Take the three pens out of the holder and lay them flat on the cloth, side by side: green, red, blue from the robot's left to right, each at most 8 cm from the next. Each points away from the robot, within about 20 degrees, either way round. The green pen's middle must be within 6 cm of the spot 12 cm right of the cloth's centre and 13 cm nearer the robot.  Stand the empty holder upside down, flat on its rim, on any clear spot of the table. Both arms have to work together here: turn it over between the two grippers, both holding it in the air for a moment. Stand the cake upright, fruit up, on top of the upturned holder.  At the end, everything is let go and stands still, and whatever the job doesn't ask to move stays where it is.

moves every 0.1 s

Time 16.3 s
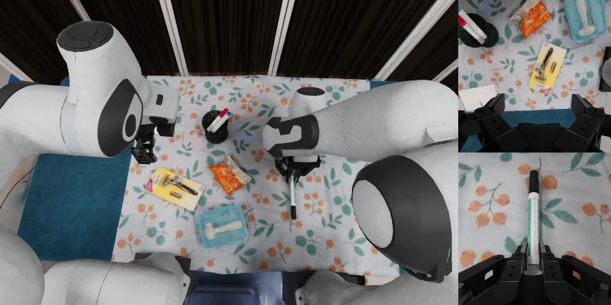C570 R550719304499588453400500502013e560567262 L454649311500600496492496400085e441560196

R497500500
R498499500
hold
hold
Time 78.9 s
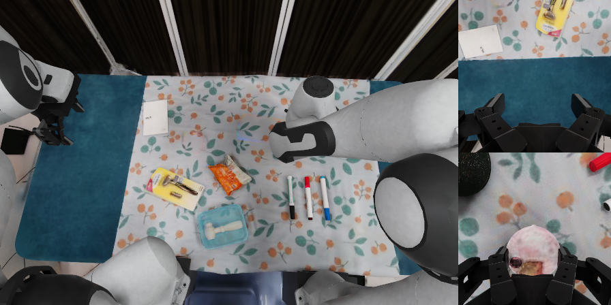C570 R551711338501600501449501414053e565565259 L401650323500600496491496400085e455554223

R517418499
R522420497
R518445495498498502490
R510469494497498502490
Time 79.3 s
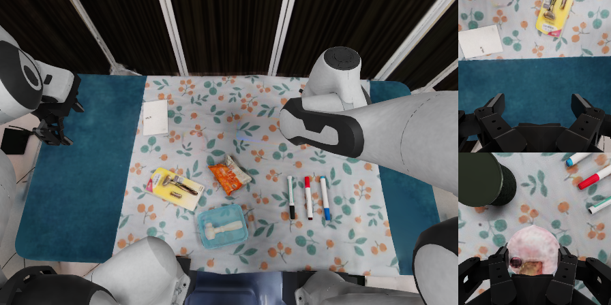C570 R557689340502600502447503415053e567558244 L401650323500600496491496400085e455554223

R502490493497498502490
R498501493496498503490
R497504494496498503490
R497502496497498503490
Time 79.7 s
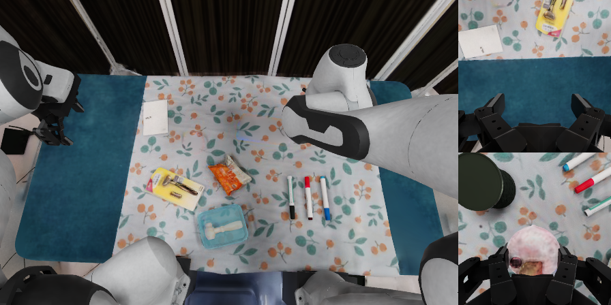C570 R557688338501600501448502415053e567557242 L401650322500600496491496400085e455554223

R498501499498498502490
hold
hold
R500500502
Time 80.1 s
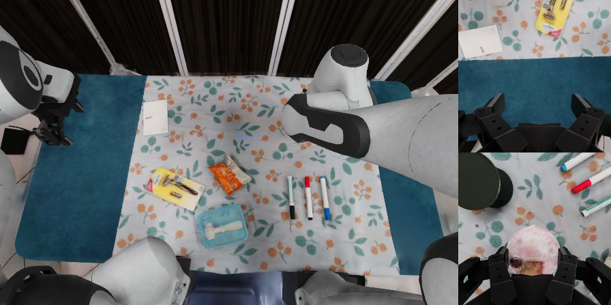C570 R557688337500600500449500414053e567557242 L401650322500600496491496400085e455554223

R499499503
R499499503
R499500502
hold
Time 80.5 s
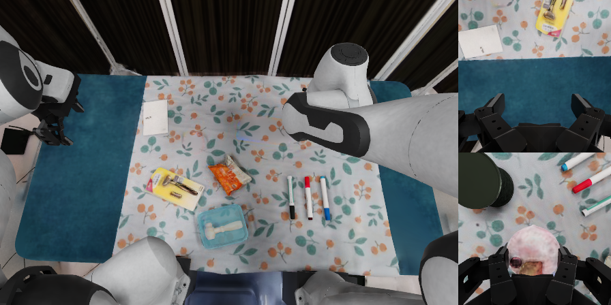C570 R557688338500600500449500414053e567557242 L401650322500600496491496400085e455554223

hold
hold
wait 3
R515499504
R529499508
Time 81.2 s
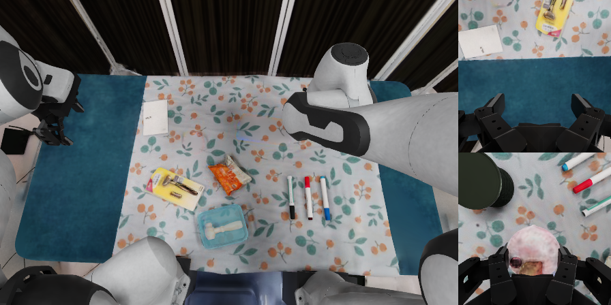C570 R558688338500600500449500414053e567557243 L401650322500600496491496400085e455554223

R542499512
R539500511
R541501511
R540502511
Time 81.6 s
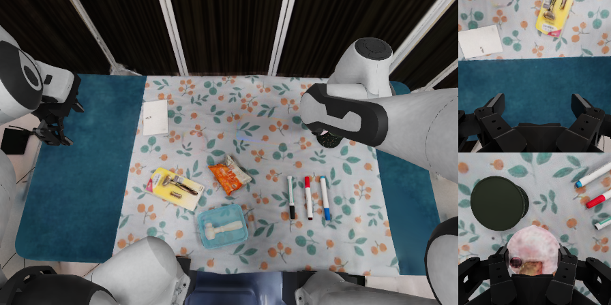C570 R569687341500600500448500414053e569557244 L401650322500600496491496400085e455554223

R542502512
R535501511
R532505510
R526508509
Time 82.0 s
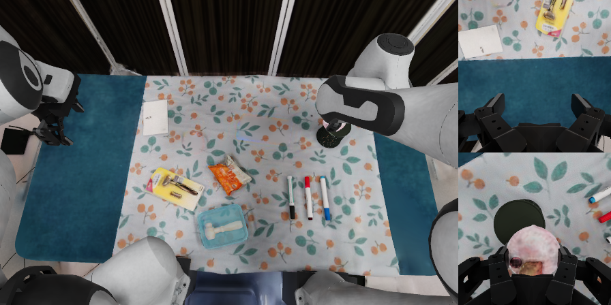C570 R580688344500600500448500414053e572558246 L401650322500600496491496400085e455554223

R522510508
R519510507
R517508506
R513505506
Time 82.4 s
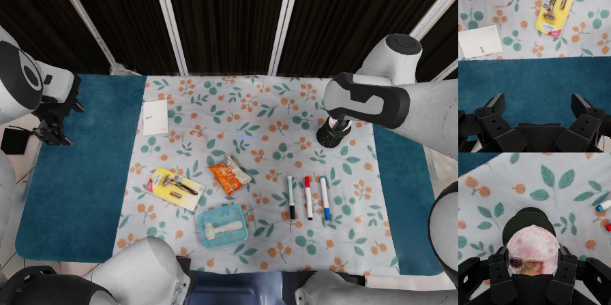C570 R587691345500600499449499414053e574560250 L401650322500600496491496400085e455554223

R508506505
R505507504
R503509503
R502511503
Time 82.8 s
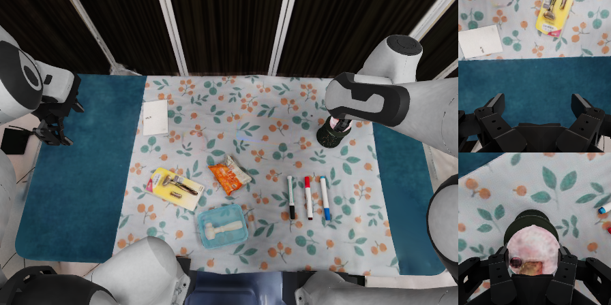C570 R588692345499600498449498414053e574561252 L401650322500600496491496400085e455554223

R503511503
R503509504
R503506504
R503503505
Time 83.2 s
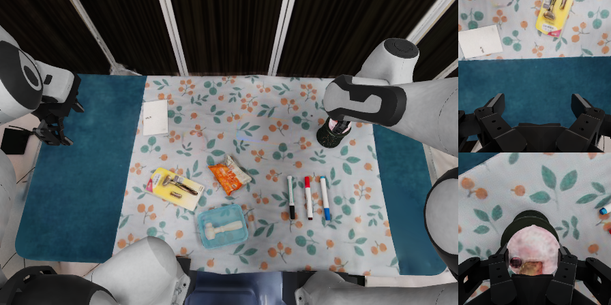C570 R587695345499600497449497414053e575561253 L401650322500600496491496400085e455554223

R503502505
R503501505
R502501503
R501501501
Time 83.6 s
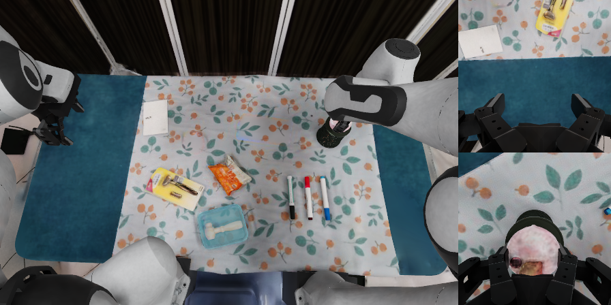C570 R588695346500600499449499414053e575562253 L401650322500600496491496400085e455554223

hold
hold
R498501498
R499500498
